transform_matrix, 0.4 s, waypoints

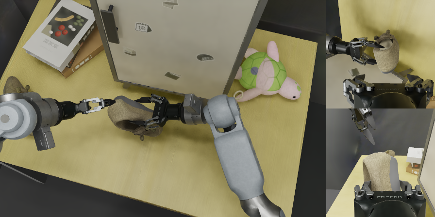R 461 151 208, -7 91 -41, 100 6 -2, 69. L 429 227 294, 52 -46 -72, -15 78 -61, 102. Camera 102 -41 1283, 34 9 -94, 25 -97 0
right matrix: -0.011 0.998 -0.066 0.461 0.406 0.065 0.912 0.151 0.914 -0.017 -0.406 0.208; gripper: 0.069
left matrix: -0.839 -0.152 0.522 0.429 -0.425 0.781 -0.456 0.227 -0.339 -0.605 -0.720 0.294; gripper: 0.102

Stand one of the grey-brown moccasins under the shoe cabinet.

right matrix: 0.042 0.994 -0.098 0.462 0.362 0.076 0.929 0.154 0.931 -0.075 -0.357 0.220; gripper: 0.028
left matrix: -0.844 -0.117 0.524 0.429 -0.386 0.810 -0.441 0.221 -0.373 -0.574 -0.729 0.292
